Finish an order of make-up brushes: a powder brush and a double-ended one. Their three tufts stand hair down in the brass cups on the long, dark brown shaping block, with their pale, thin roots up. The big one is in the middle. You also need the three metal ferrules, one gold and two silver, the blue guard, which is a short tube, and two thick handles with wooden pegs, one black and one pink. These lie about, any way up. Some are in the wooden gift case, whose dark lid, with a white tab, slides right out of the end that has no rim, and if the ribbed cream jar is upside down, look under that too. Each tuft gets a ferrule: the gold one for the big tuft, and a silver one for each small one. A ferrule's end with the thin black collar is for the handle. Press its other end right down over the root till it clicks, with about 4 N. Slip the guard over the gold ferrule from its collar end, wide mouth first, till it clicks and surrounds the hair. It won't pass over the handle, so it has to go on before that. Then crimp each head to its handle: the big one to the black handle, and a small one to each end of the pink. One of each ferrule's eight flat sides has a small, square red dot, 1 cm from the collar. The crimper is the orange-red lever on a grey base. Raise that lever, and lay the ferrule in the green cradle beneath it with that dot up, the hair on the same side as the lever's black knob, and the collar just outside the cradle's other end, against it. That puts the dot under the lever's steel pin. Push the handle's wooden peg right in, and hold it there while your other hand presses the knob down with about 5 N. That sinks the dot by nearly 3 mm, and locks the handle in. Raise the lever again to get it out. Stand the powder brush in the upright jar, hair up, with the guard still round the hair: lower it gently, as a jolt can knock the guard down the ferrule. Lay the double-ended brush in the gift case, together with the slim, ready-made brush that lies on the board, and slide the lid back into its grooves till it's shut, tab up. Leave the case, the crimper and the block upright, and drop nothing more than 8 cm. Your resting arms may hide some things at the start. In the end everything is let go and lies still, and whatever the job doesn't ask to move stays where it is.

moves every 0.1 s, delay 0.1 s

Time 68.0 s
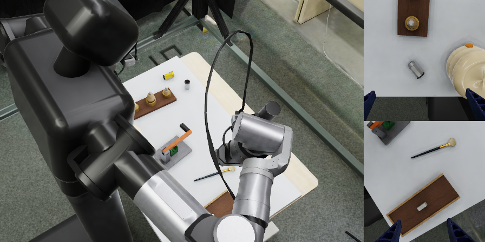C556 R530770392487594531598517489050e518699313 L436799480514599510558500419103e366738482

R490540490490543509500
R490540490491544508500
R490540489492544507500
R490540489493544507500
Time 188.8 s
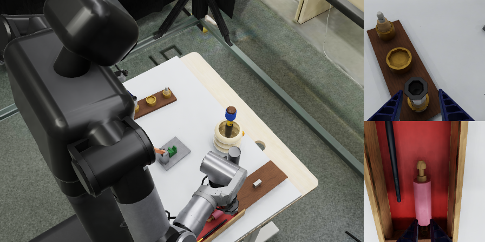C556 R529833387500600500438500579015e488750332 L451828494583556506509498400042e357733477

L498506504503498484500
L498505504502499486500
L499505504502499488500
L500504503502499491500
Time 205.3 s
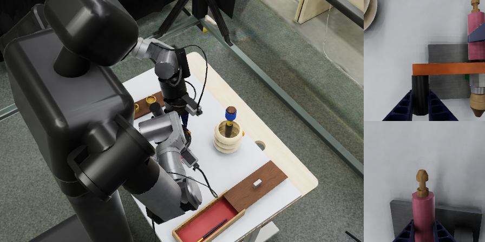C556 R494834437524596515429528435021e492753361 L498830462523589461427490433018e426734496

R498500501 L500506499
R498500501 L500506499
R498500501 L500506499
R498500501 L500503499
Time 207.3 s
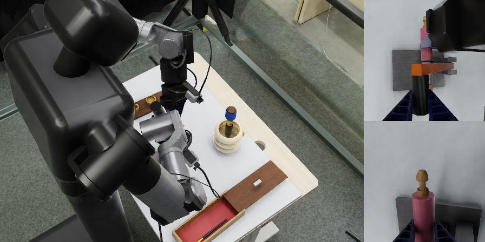C556 R495831436523596515429527435021e495751357 L489806453506584447430465437018e426725502

R521497480 L481482484e480499507
R527499471 L478486481
R529497469 L477489479
R528497470 L476494478
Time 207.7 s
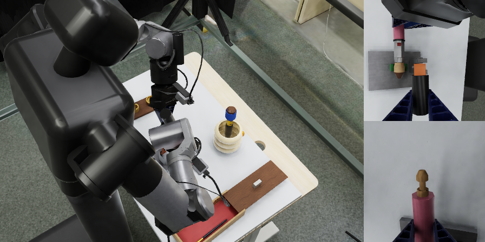C556 R505830425523596515429527435021e499749349 L480800445506584446431465437018e419725505

R525497475e505492473 L476498477
R517497483e501495481 L475503477
R511497488 L475507477
R504498495 L479510482
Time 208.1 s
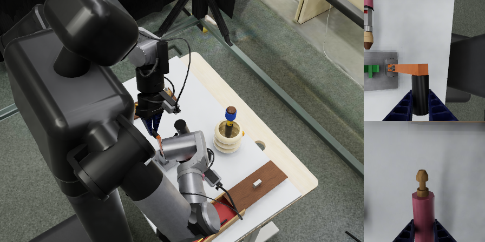C556 R512829417523596515429527435021e502746340 L469800435506584446430465437018e414726505

R502499498 L484511487
L491509494e490509495
L495507497e492508496
L500504501
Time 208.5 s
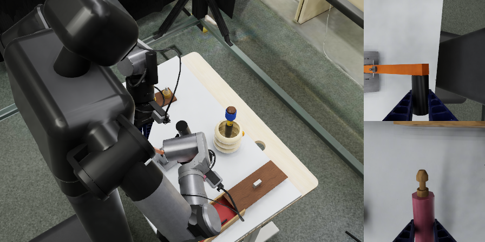C556 R512829417523596515429527435021e502745339 L464803430505584446430464438018e410729504

L502502503
L503502504
L503502504
L503502504
L503502504
L503502504
L503502504
L503501504501499499519
L503501504501499499519
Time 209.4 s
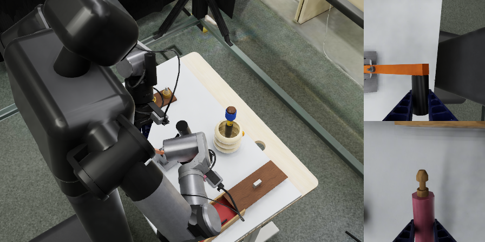C556 R513828417523596515429528435021e503745339 L464804430506584446430465438021e409729504

R502498498498491498490 L502491510501499499515
R504495495496481497490 L500481517
R507492494494470495490 L489485529511508494500
R509491493493462494490 L478493537521517488500
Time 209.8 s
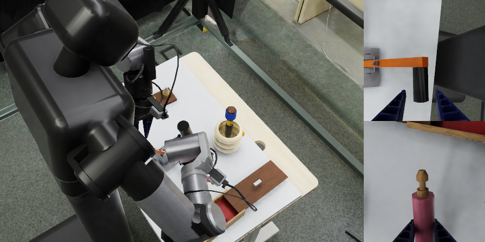C556 R514827414523596516450525417021e507741338 L462799436507587451427471439035e407725507

R510491492492459493490 L468509537526523488500
R511492490492458493490e519480499 L464522537528526490500
R510494491492457493490e515482499 L462529535527527494500
R511495490492458493490 L462532535527527496500
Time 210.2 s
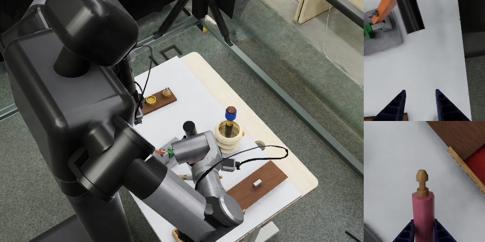C556 R518824410521596518513515402021e516732338 L449806453511598486406505466036e401723508

R510495491492458492490 L463535534527526499500e484520488
R510496490492458492490 L462536532526525502500e485523485
R509497490492457493490 L464538532525523504500
R511497490492457492490 L464540533525523506500
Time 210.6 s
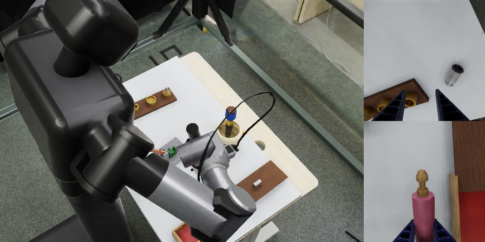C556 R522822406520596519571500429021e522724338 L436821467513597520401512508036e397730503

R510498490493458491490e507486497 L471537527520518506500
R509499489493458492490e505488495 L477533521516512506500
R509500488493458492490 L488524515511507504500
R510500489493458491490 L492517510506504502500e489509489
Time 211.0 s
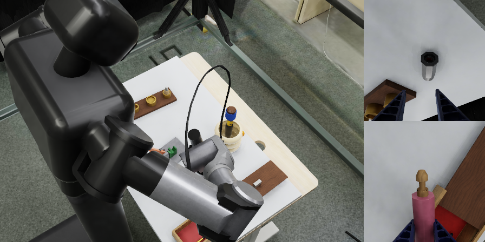C556 R526821401518596521598484487021e525717337 L427834475512591539404500529036e396737498

R510501489493458491490 L498508507503502500500e486504494
R510502490493458491490 L497502505
R509503491494465492490 L502499504
R507504492495471494490 L501499504
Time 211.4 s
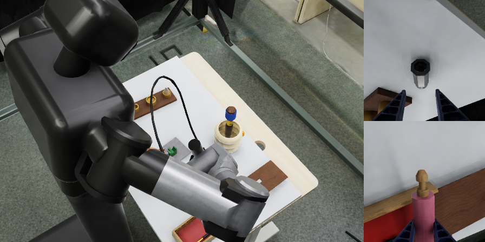C556 R529822397517596523584474547021e527711336 L426836476513591540405500531036e393739495

R506503493497480496490 L501500504
R506502495498488497490e499499495 L501500504
R503501498499494498490e498502496 L501500504e494500499
R502501499 L501500504e494500499
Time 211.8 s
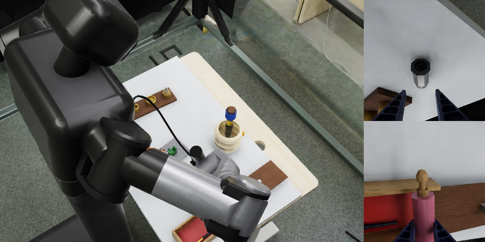C556 R531823395516596523571472565021e528709335 L426836476513591540405500532036e393739495

L500500504
L500499505
L500499505
L500499505
L501500504
L501500504
L501500503
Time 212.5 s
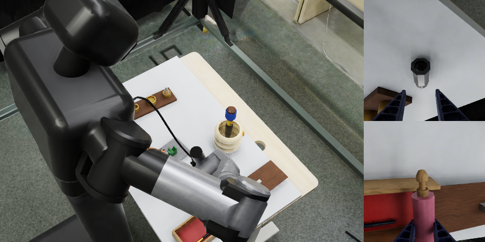C556 R531823395517596523571472565021e528710335 L426836476513590541405500531036e392739495

L501500502
L500500502
L500500502
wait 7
L501505503500500500505
L502510505500500500505
L503515507
